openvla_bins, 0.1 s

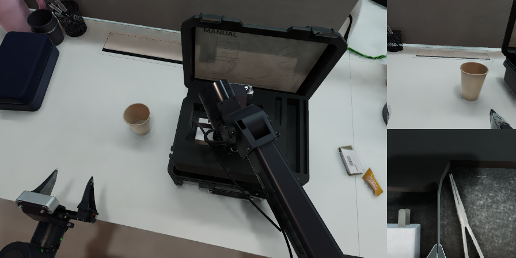R 88 0 666, 10 -2 100, 99 14 -9, 1. L -282 116 628, 20 -88 44, 98 16 -12, 88. Camera 778, 0 -42 -91

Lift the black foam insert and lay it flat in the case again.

128 128 128 128 128 127 0 128 128 128 128 128 128 255
